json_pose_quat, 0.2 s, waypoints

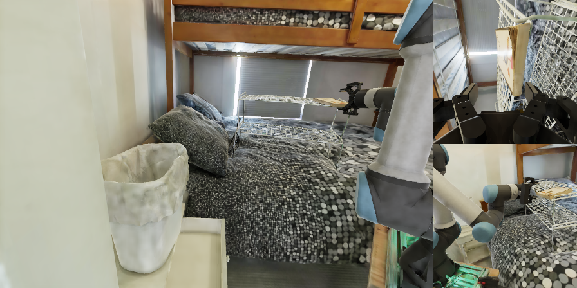R 372 -477 371, 77 -62 -15, -10 12 -99, 65. Camera 182 630 475, 60 -73 -33, -76 -65 3
{"arm": {"position": [0.372, -0.477, 0.371], "rotation": [0.291, -0.320, 0.689, -0.582], "gripper": 0.065}}

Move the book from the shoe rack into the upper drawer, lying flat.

{"arm": {"position": [0.372, -0.482, 0.360], "rotation": [0.304, -0.319, 0.668, -0.600]}}
